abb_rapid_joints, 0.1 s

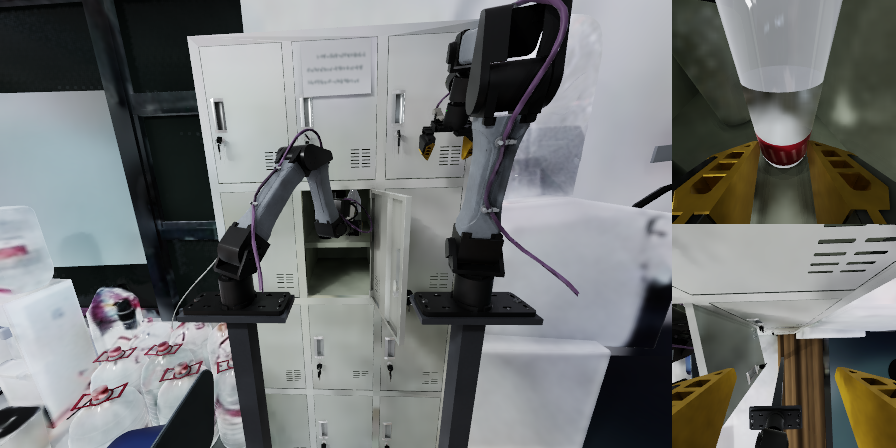R joints -13 77 97 -83 -5 -10, 276 -275 311, 47 -1 -88, -1 -100 0, 93. L joints -29 136 64 60 -14 -3, 519 -12 47, 95 -26 -20, -26 -97 0, 43. Camera -395 7 274, 97 5 -23, 5 -100 -3
T_ROB_R: MoveAbsJ [-12.5,77.1,97.0,-82.6,-5.5,-10.3], vmax, fine, tool0;
T_ROB_R: g_MoveTo 93.0;
T_ROB_L: MoveAbsJ [-28.9,135.7,63.8,60.3,-13.6,-2.6], vmax, fine, tool0;
T_ROB_L: g_MoveTo 42.6;

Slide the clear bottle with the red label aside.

T_ROB_L: MoveAbsJ [-29.6,138.7,69.2,53.8,-13.8,-3.9], vmax, fine, tool0;
